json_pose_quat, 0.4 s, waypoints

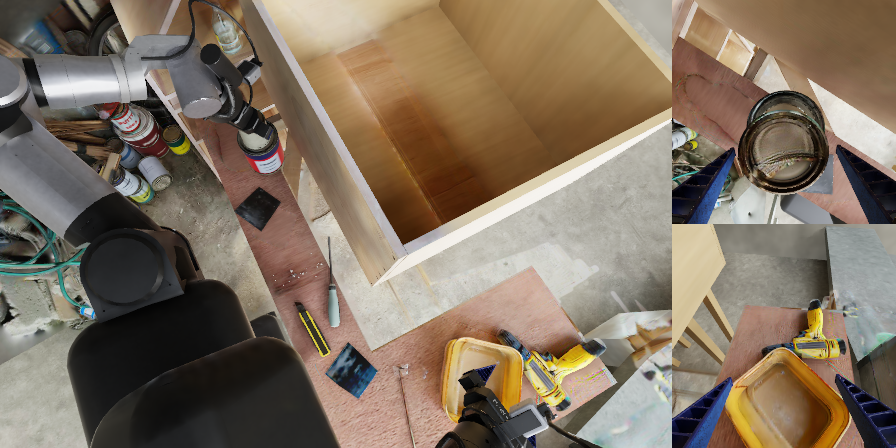R 444 -223 209, 81 11 -57, 15 -99 2, 103. L 215 547 190, 26 18 -95, 56 -83 -1, 103. Camera 188 19 985, 13 26 -96, 90 -44 0
{"right": {"position": [0.444, -0.223, 0.209], "rotation": [0.027, -0.883, -0.071, -0.464], "gripper": 0.103}, "left": {"position": [0.215, 0.547, 0.190], "rotation": [0.049, -0.944, -0.289, -0.151], "gripper": 0.103}}

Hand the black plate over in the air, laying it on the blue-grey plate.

{"left": {"position": [0.188, 0.499, 0.184], "rotation": [0.019, -0.960, -0.275, -0.056]}}
